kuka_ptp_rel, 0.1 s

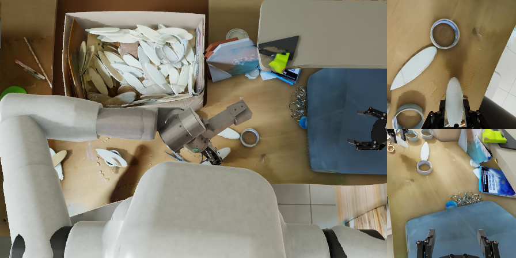R joints 51 112 -84 -101 44 -26 51, 284 -408 152, 36 61 -71, 93 -33 18, 69. L joints -67 26 96 -115 -123 50 48, 226 -53 53, -7 -35 -93, -84 -48 25, 28. Camera 52 6 1021, 25 0 -97, 1 -100 0

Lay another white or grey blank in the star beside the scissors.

R: GRIP(70.2)
L: PTP_REL {A1 -0.26, A2 -2.11, A3 0.38, A4 0.67, A5 -3.22, A6 -3.15, A7 3.85}
L: GRIP(0.0)
